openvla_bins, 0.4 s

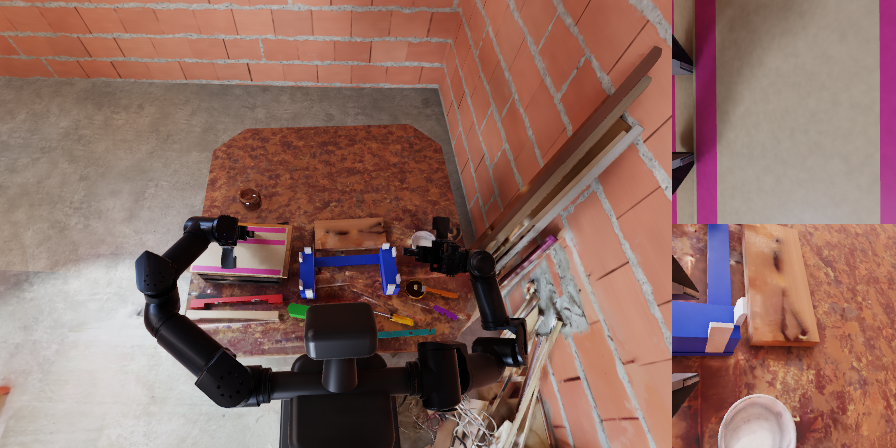R 269 99 1271, -36 -2 93, 93 11 36, 56. L -360 39 1384, 2 7 100, -100 -5 3, 59. Camera 1328, -1 -50 -87

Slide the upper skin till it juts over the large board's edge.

128 128 128 128 128 128 134 127 140 121 128 128 128 143
